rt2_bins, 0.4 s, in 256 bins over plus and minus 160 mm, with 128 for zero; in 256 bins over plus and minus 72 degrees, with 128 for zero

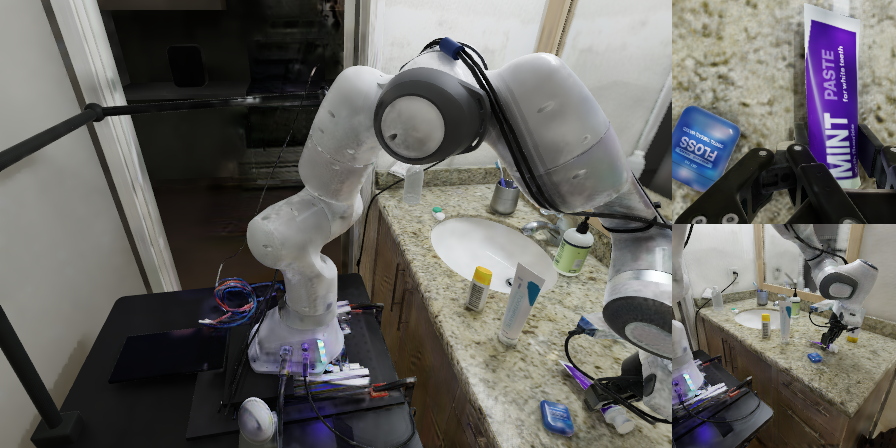R 492 -286 19, 2 30 -95, 100 -3 1, 40. Camera -47 -583 625, 14 84 -52, 99 -17 0

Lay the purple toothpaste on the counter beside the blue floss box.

0 128 127 133 128 128 128 89
